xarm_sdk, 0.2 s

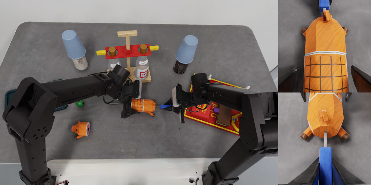R 299 -155 27, 4 71 -70, 100 -6 0, 16. L 306 -27 32, -4 -58 -81, -100 7 0, 75. Camera -2 -12 747, 46 -3 -89, -1 -100 3
right.set_servo_cartesian([299.1, -155.2, 27.3, 179.8, -45.2, 86.8])
right.set_gripper_position(146)
left.set_servo_cartesian([306.5, -27.2, 31.6, 180.0, -35.9, -94.0])
left.set_gripper_position(688)

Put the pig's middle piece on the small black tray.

right.set_servo_cartesian([299.1, -155.2, 27.4, 179.8, -45.3, 86.9])
right.set_gripper_position(0)
left.set_servo_cartesian([308.3, -26.1, 27.5, 180.4, -35.2, -93.4])
left.set_gripper_position(311)
